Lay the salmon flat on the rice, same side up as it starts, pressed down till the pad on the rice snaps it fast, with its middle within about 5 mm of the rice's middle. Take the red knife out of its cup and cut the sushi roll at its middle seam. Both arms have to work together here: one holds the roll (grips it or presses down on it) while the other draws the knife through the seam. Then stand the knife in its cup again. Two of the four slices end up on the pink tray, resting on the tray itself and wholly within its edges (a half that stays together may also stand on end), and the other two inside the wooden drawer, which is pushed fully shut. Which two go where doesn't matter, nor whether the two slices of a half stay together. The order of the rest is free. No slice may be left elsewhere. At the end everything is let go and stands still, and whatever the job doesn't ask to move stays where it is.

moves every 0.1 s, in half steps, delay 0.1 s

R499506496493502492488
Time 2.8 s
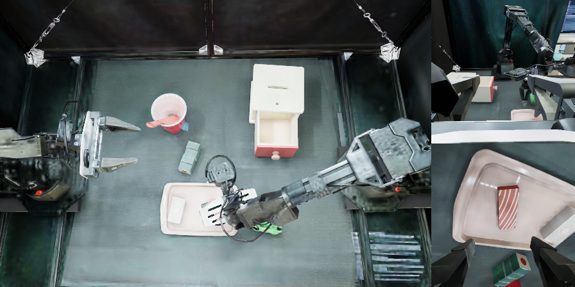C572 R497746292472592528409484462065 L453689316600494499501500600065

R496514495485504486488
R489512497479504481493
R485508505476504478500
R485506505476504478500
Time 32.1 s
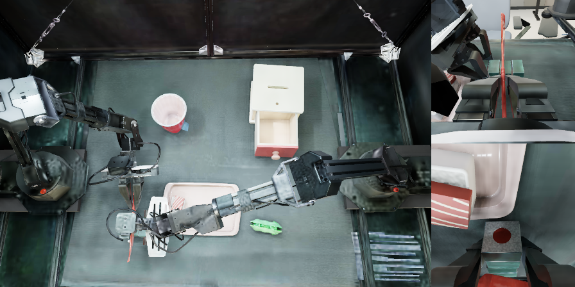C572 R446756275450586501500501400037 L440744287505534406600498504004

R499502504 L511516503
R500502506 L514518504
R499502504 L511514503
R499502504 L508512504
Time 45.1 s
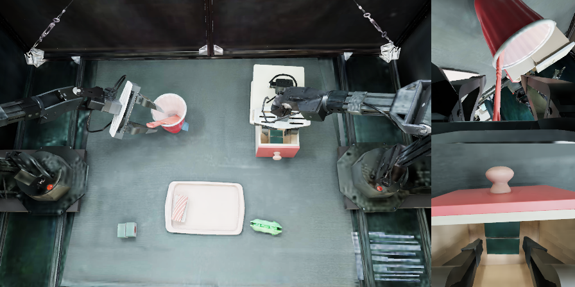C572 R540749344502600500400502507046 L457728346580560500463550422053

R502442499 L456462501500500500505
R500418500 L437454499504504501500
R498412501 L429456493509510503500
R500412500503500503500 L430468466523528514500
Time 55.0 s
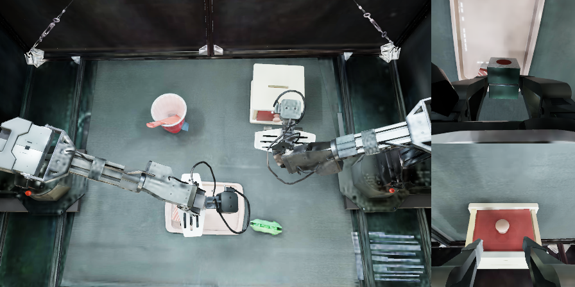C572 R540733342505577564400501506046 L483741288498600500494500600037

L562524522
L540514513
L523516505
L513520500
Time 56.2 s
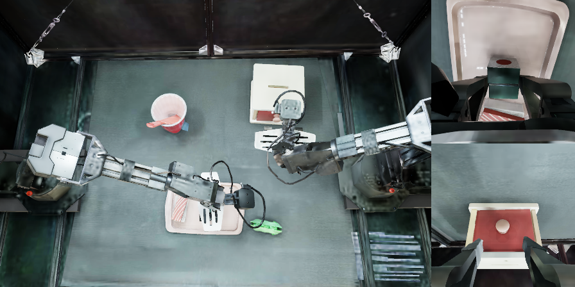C572 R540733342505577564400501506046 L491754290499600499493501600037

L501508502
L501508502
hold
hold
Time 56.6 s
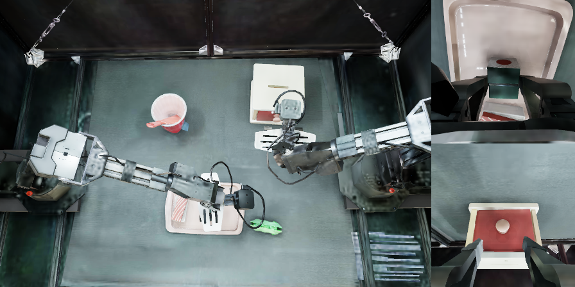C572 R540733342505577564400501506046 L491756290500600499493501600037

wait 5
L498502501500500500517
L501500502500500500517
L501500502500500500515
L501494502
L499466503
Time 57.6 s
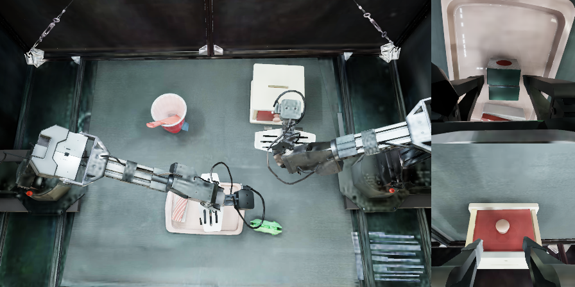C572 R540733342505577564400501506046 L491757290499600499493501600053

L500436500
L494408502
L492388502500500494500
L466384507498500494500
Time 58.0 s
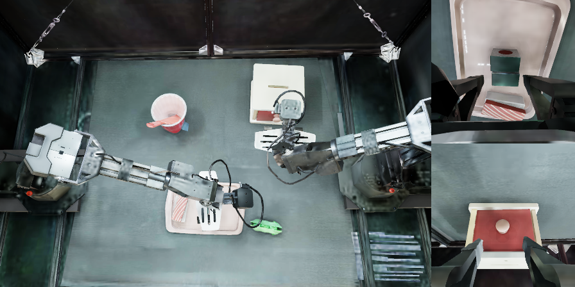C572 R540733342505577564400501506046 L488750291496600500493500600054

L444378509498500492500
L454416508
L477458505
L494484502
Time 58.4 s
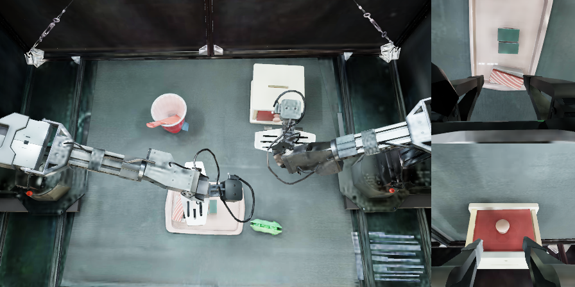C572 R540733342505577564400501506046 L482734292499600499493501600054

L498488501
L498488501
L498486501
L501490502
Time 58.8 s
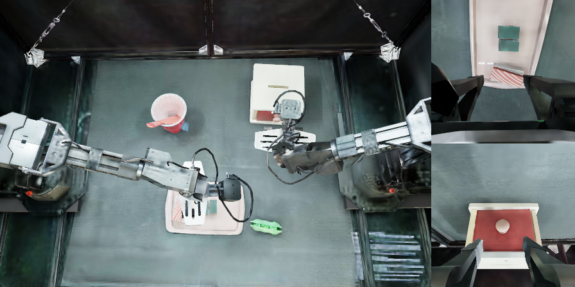C572 R540733342505577564400501506046 L481733292499600499494501600054

L501492502
L501496502
hold
hold
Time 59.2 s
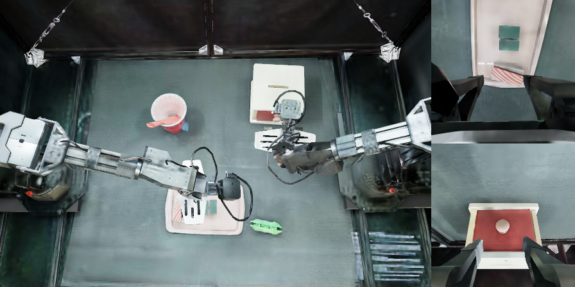C572 R540733342505577564400501506046 L481732292499600499493501600054

hold
hold
hold
hold
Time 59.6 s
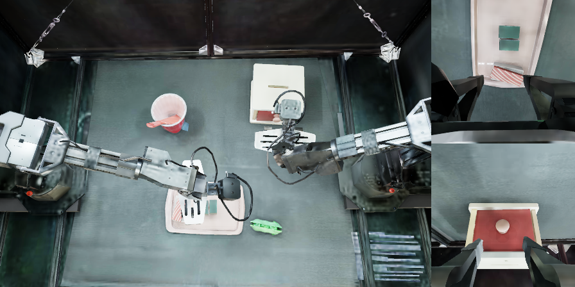C572 R540733342505577564400501506046 L481732292500600499493501600054

hold
hold
hold
hold
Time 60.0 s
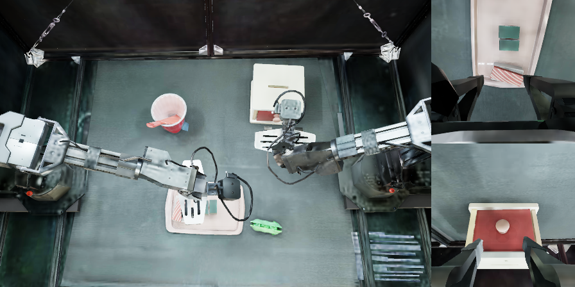C572 R540733342505577564400501506046 L481732292500600499493501600054

hold
hold
hold
hold
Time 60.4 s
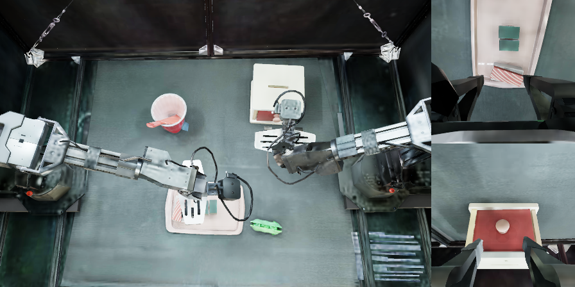C572 R540733342505577564400501506046 L481732292500600499493501600054

done
